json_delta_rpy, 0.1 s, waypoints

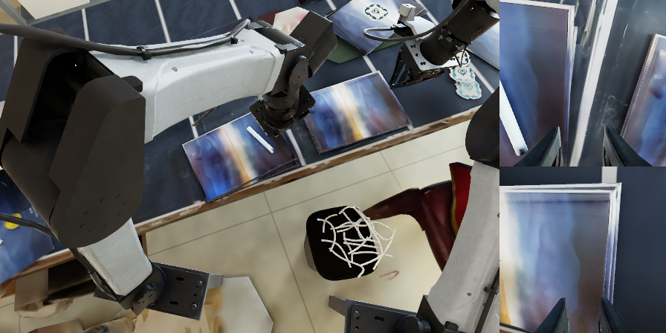R 479 -200 54, -3 31 -95, 47 -83 -29, 22. L 355 29 59, 23 -2 -97, 65 -74 17, 29. Camera 58 1 562, 34 15 -93, 17 -98 -9

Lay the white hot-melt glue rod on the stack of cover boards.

{"right": {"position": {"x": 0.3, "y": -2.2, "z": -0.9}, "rotation": {"roll": -0.5, "pitch": -0.1, "yaw": -0.2}}, "left": {"position": {"x": -22.8, "y": 36.9, "z": 1.0}, "rotation": {"roll": 6.6, "pitch": 2.5, "yaw": 4.2}}}
